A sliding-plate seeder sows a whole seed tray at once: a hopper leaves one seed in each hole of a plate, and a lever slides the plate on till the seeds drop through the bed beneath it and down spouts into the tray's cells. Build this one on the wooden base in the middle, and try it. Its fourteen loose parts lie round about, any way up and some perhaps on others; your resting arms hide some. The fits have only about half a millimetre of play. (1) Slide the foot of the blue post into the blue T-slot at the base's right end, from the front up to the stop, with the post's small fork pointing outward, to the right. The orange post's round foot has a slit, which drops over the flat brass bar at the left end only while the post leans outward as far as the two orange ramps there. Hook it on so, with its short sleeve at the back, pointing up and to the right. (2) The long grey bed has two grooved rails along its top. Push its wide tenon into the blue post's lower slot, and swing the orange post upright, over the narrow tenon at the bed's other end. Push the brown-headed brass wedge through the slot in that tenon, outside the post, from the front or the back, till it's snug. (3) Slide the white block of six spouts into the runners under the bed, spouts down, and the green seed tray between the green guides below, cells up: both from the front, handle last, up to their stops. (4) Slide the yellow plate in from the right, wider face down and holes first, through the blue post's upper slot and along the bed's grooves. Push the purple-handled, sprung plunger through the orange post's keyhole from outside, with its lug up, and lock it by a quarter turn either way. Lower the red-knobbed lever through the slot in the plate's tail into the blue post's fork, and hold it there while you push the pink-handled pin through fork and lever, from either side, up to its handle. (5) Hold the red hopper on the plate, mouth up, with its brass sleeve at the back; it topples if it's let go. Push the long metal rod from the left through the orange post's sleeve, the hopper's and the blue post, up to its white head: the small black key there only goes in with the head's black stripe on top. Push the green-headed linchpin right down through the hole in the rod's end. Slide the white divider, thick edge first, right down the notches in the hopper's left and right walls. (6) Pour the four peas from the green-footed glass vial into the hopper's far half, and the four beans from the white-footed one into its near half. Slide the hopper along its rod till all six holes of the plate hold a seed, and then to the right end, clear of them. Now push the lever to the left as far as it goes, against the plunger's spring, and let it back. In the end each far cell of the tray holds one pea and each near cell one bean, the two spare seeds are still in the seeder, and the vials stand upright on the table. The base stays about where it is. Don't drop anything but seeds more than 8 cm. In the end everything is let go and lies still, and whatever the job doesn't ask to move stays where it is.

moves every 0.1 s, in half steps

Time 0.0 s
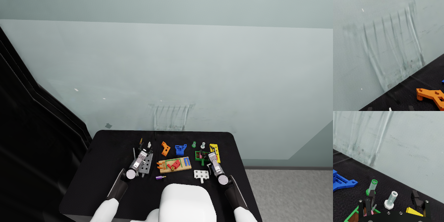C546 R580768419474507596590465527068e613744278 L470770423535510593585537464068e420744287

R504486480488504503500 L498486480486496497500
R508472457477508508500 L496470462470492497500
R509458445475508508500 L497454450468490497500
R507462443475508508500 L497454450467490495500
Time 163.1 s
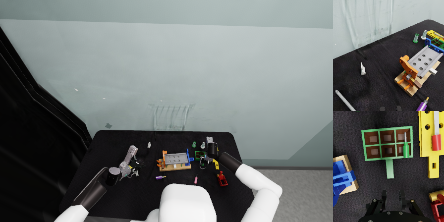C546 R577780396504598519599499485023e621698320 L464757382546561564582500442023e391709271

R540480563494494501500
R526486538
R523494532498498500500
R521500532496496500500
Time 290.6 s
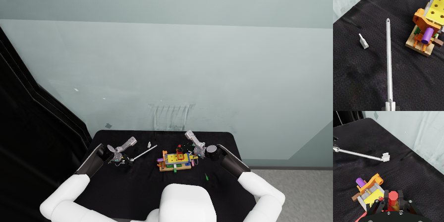C546 R526746408431552551560502580016e624705314 L444772392539587529559501419018e393691299

R450524523502502504490 L495494513502522502490
R434532522 L496490516502524500490
R457520514 L497492512502514500490
R467520511 L495492515502520500490
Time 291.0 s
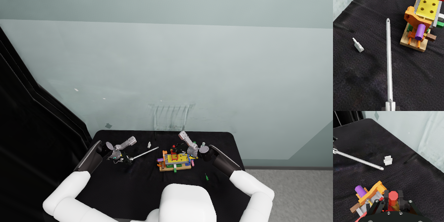C546 R517752411431551551560502580016e618709319 L443771393543587524546501411018e395691303

R469524515504500502490 L495492515502530500490
R471524507 L494492519502522502490
R482520504 L494492519502526502490
R488520505 L494492519502536500490
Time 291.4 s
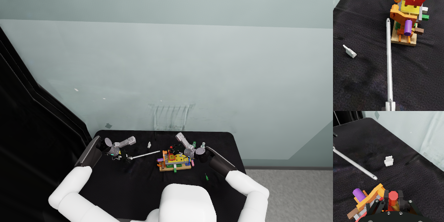C546 R512758412430550551560501580016e614712321 L441770395547587514527502404018e398691309

R492512505 L496494518502522500490
R496500504 L496496520502514500490
R499490506 L498496520500516500490
R498490504 L498496522500516502490
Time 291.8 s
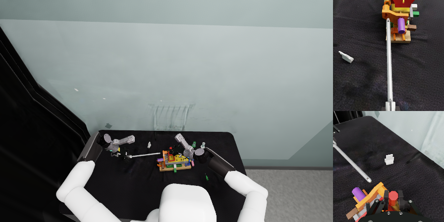C546 R512760412431551551560502580016e613713321 L440770398549587509516501401018e402692314

R498490504 L501496516502510502490
R498492504 L505500512
R498494504 L509504511e509488513
R498496502 L511506513e511488515
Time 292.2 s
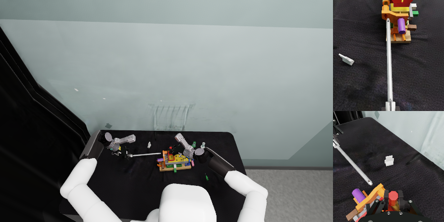C546 R512759412430550552560501580016e613713321 L441770400549587507512502401018e404692318

L509506513
L507502509
L506500503
L504500502
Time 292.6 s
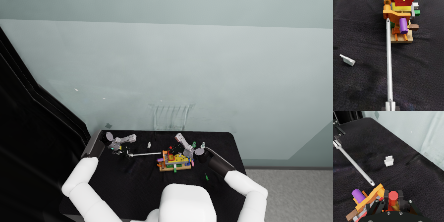C546 R512759412430550552560501580016e613713321 L442771401548587508511502401018e406691319

L504500502
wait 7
R500506500
R500512500500502498490
R502518500
R502522498
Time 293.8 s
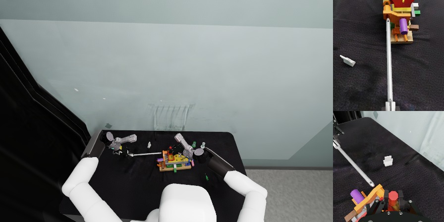C546 R512760413431550553561500579016e613713321 L442771402548587508511503401018e406691320

R502522498
R502516498
R500510498
R500506498
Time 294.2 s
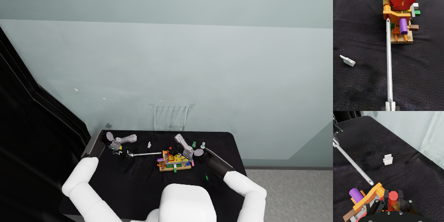C546 R511762413431550552561501579016e612714321 L442771402548587508511503401018e406691320

R502506498
R502506498
R502506498
R502504498
R502504500
hold
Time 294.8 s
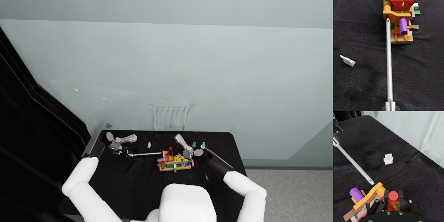C546 R512762412431550552561501579016e612714321 L442771402548587508511503401018e406691320

hold
hold
hold
L500502500498498498490
L498504500
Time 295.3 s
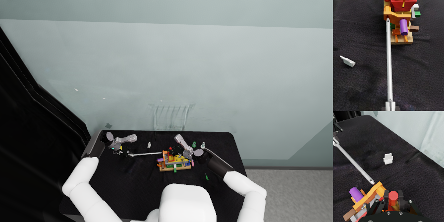C546 R512762412431550552561501579016e612714321 L442771402549587508512502401018e406691320

L496502500
hold
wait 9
L500502500498500500490
hold
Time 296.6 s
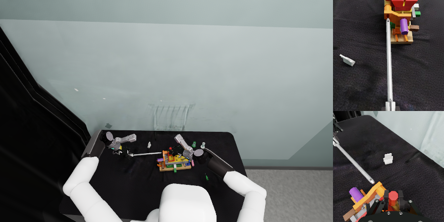C546 R512762412431550552561501579016e612714321 L442771402549587507512501401018e406692320

hold
hold
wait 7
L508500503
L515500505
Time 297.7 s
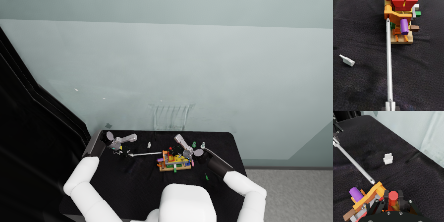C546 R512762412431550552561501579016e612714321 L442771402549587506512500401018e407692321

L513500505
L510500503
L514498503
L514498503
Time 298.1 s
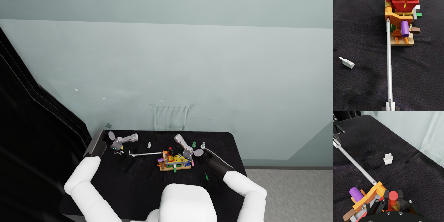C546 R512762412431550552561501579016e612714321 L444772402549587506512500401018e407692321

L514498503e507486507
L514498503e507484507
L506498503
L502498504
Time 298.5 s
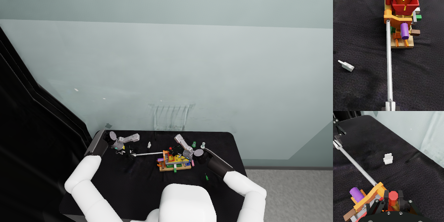C546 R512762412431550552561501579016e612714321 L447772402549587506512500401018e408690322

hold
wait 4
L508498503
L519500506500502500490
L525500506
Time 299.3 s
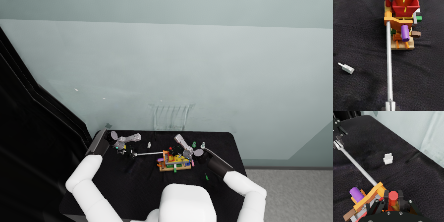C546 R512762412431550552561501579016e612714321 L449772403549587506511500401018e409690323

L524500504
L514500503
L514498503
L514498503
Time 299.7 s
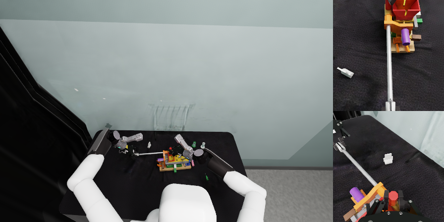C546 R512762412431550552561501579016e612714321 L452772404549587506511500401018e410690324

L518498502e507488507
L514498501e507486505
L510498501
L512500501
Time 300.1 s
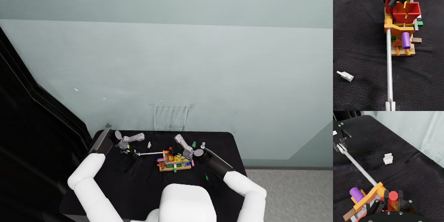C546 R512762413431550552561501579016e612714321 L454772404549587506511500401018e411688325

L510500501
L504500502
hold
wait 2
L510500499
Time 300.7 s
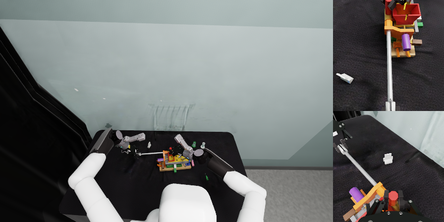C546 R512762413431550552561501579016e612714321 L456772404549587506511500401018e411688325

L518500500
L516500500
L516498500
L516498500
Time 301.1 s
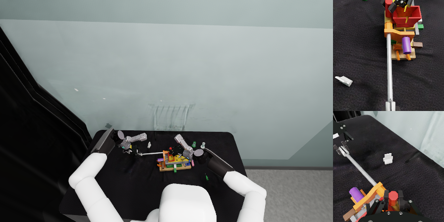C546 R512762413431550552561501579016e612714321 L458772404549587506511500401018e412688326

L518498502
L514498501
L516498500
L516498502
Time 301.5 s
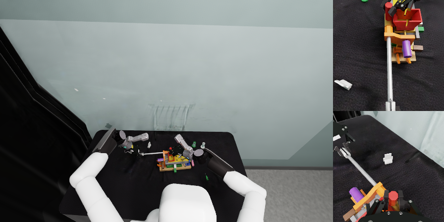C546 R512762413431550552561501579016e612714321 L460772404549587506512500401018e412688326

L514498501
L508498501
L504498500e502490502
Le502490502
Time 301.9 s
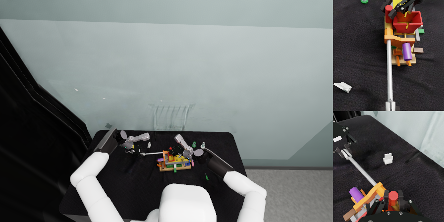C546 R512762413431550552561501579016e612714321 L462772404549587506512500401018e413687327

hold
hold
hold
hold
hold
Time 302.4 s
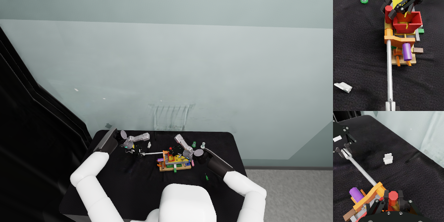C546 R512762413431550552561501579016e612714321 L462772404549587506511500401018e413687327

hold
hold
L510498499500498502490
L520498500
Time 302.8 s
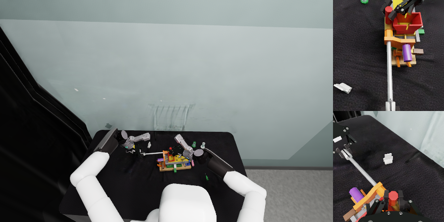C546 R512762413431550552561501579016e612714321 L464771404548587506512500401018e413686327

L514498501
L512500501
L514500503
L516500502
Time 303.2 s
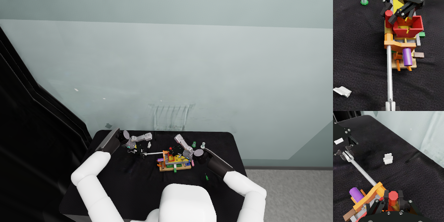C546 R512762413431550552561501579016e612714321 L466771404548587506512500401018e414686328

L514500501
L514500501
L516498502
L512498503
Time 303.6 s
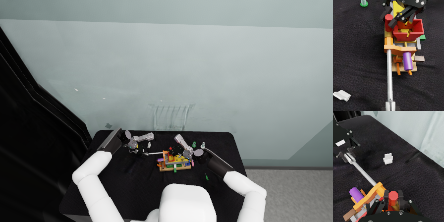C546 R512762412431550552561501579016e612714321 L469771405548587506512500401018e415686328

L506500501
hold
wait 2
L502500500500500500514
L502500500500500500509
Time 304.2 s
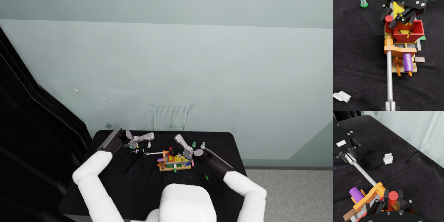C546 R512762412431550552561501579016e612714321 L469771405548587506512501401022e415686329

L500500500500500500508
hold
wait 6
L488504499499500492500
L478506498501500488500
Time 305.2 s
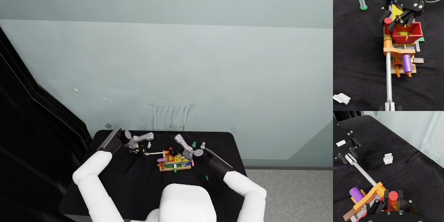C546 R512762412431550552561501579016e612714321 L469771405551586506511500401026e415687328

L468508499501498488500
L480504498499498492500
L484504498499500494500
L486504497501500492500
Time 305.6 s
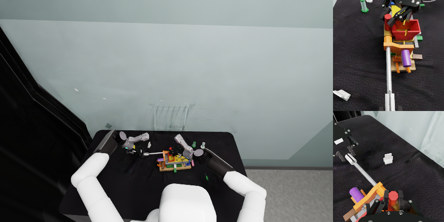C546 R512762412431550552561501579016e612714321 L465772404556582506511500401026e413689327

L480506500501498492500
L480506500499498492500
L484504498499500492500
L486504499
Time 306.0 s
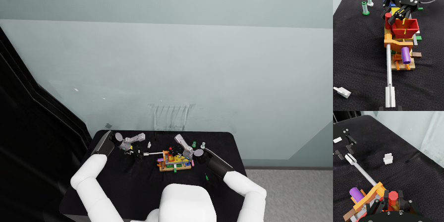C546 R512762412431550552561501579016e612714321 L462773404561579506511499401026e412691326

L492502499500500498473
L496500500500500498474
L500500500500500498484
hold
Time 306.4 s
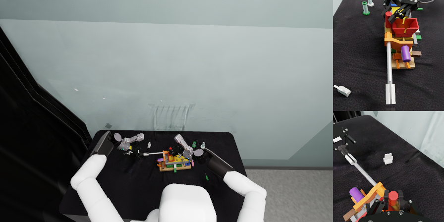C546 R512762412431550552561501579016e612714321 L461773404561579506512499401000e412692326

hold
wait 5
R508500501 L512500501
R516500500 L524500502
R522500504 L532500503
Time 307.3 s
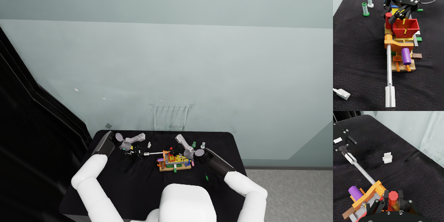C546 R513762413431550552561501579016e613714320 L464773404561579506512499401000e413692326

R520500504 L530498503
R514500503 L520498502
R512500503 L518496502
R512500503 L516496504
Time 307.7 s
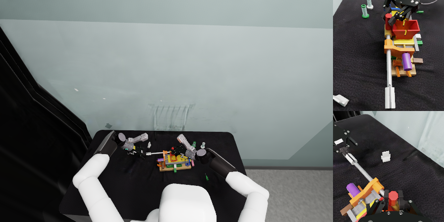C546 R516762413431550552561501579016e615713320 L468774405561579506512499401000e414692327

R514500503 L520496504
R512500503 L516496502
R510500503 L516496502
R510500503500502500490 L516498504
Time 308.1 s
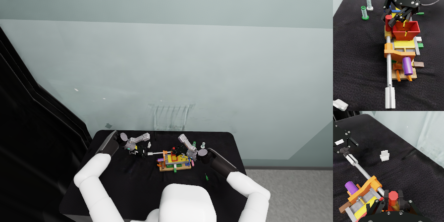C546 R518762413431550552561501579016e615713319 L471773405561579506512499401000e415692328

R512500503 L516498502
R508500501 L508498501
hold
hold
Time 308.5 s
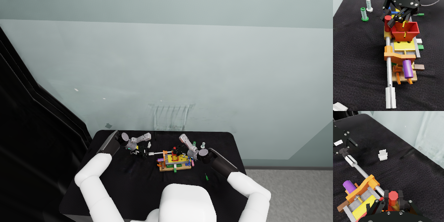C546 R519763414432550553562501579016e616713319 L473773405561579506511499401000e415692329

hold
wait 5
R510500501 L512500501
R520500502 L524500504
R518500504 L522498502
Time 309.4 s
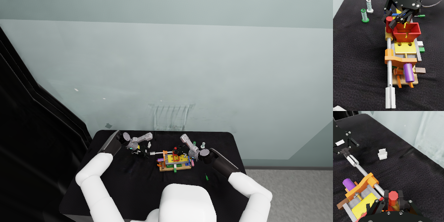C546 R521763413431550552561501579016e617712318 L475773406561579506512499401000e416692329

R516500504 L518500500
R516500502 L516500502
R518500504 L518500500
R515500505 L514500501
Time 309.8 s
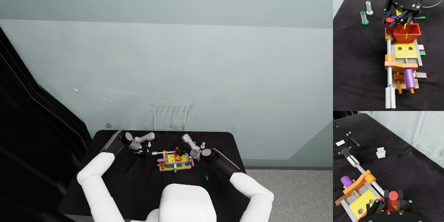C546 R524763414431550552561501579016e618712317 L479773406561579507512499401000e417692330

R514500503 L514500501
R515500505502500500490 L516500500
R515500505 L516500500
R510500503 L508500501
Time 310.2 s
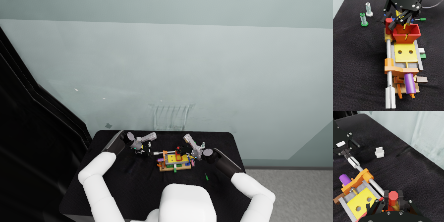C546 R526762414431550553561501579016e619712317 L481773406561579506511499401000e418692331

R506502501
hold
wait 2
L508500501
L518500502
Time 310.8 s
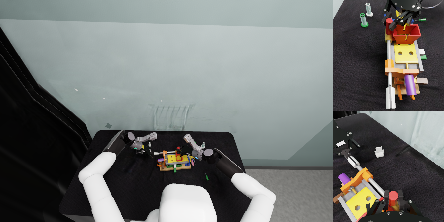C546 R526763414431550553561501579016e619711316 L482773407561579506512499401000e419692331

L516500502
L514500501
L512502501
L516502500
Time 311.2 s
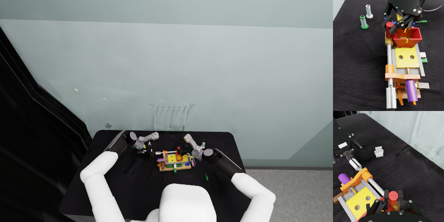C546 R526763414431550553561501579016e619711316 L485773407561579507512499401000e420692332

L512502499
L512502499
L514502499
L512502499
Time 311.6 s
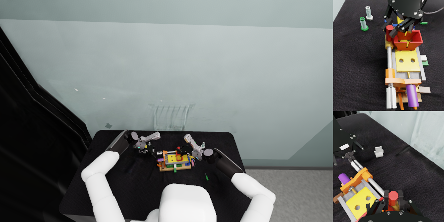C546 R526763414431550553561501579016e619711316 L488773407561579507512499401000e421692333

L504502498
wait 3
L506502499
L512502499
L516502500
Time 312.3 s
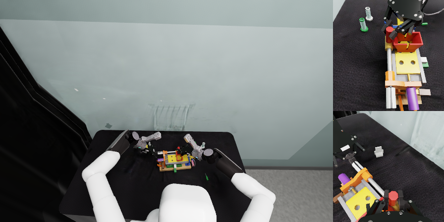C546 R526763414431550553561501579016e619711316 L489773407561579507512499401000e422692333

L510502499
L504502500
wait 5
R500500500500500500514
R500500500500500500510
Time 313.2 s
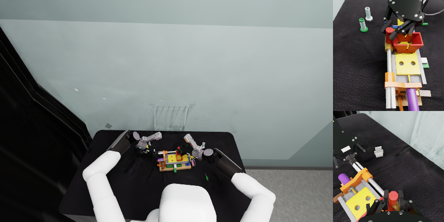C546 R526763414431550553561501579021e619711316 L490773408561579507512499401000e422692333

R500500500500500500508
hold
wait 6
R513490489 L481490494
R528480477 L462482485
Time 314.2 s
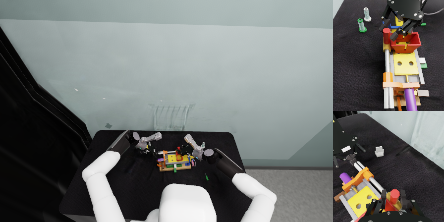C546 R528761413431550553561501579025e621711315 L489772406562578506511499401000e420692332

R547484465500508500500 L452476480504484498500
R556492457500516500500 L450478479506470495500
R539502462498512500500 L466484479504478496500
R535514463498520500500 L468484479504478496500
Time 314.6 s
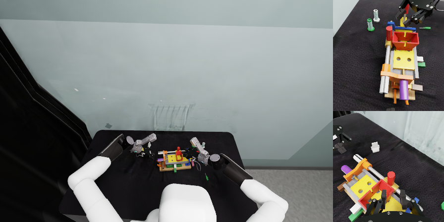C546 R537760407437550560569500572025e629709306 L483769402563576517525501403000e409690323

R542522458500532500500 L463480473503470494500
R526522461498520500500 L466486479502478496500
R526524461498518500500 L472488479504480498500
R541526462502526500500 L470486477504474496500
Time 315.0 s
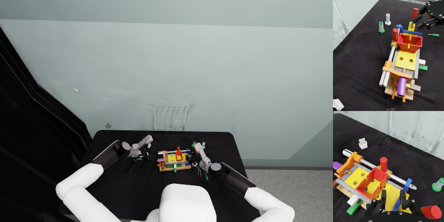C546 R545763401449549571581499559025e633710299 L479765398562573530541502409000e401689313

R532530459500520500500 L469490475502478496500
R532532455498518502500 L470490479502480496500
R542532454500524502500 L470488477504476496500
R543540450500524502500 L468490475504476496500
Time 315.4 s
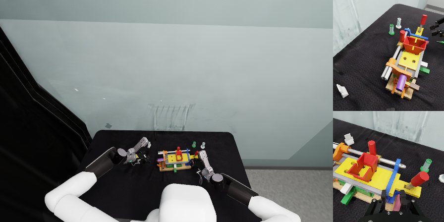C546 R553768393461547579590499544025e636710291 L475762393560569541554502416000e395688303

R539540448500520502500 L471490473502478496500
R545540448502518502500 L469490475502476496500
R547540447502518500500 L469490475504476496500
R547542445502516500500 L469490473504476496500
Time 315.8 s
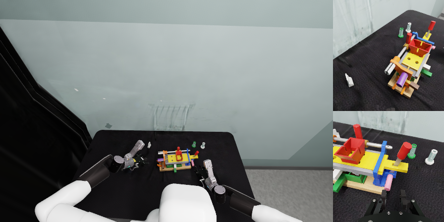C546 R562774384472544585595499532025e638710284 L471760389555566551567502426000e391688293

R545540446504514502500 L469488473502476496500
R547542447502514502500 L469490473502476496500
R547542447504510502500 L472492477502478496500
R549542447506508499500e507500463 L474494476502480496500
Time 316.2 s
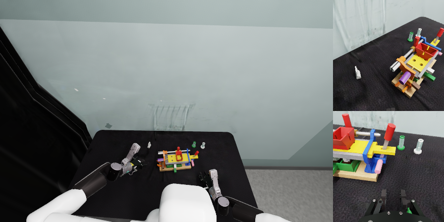C546 R571780375478539590597499524025e640710279 L467757384549563561578500437000e389687284

R551544449504508500500e505500465 L476494480502482498500
R533530465 L483498486500490500500
R528526473502502500500 L489502493
R526524477 L490504499
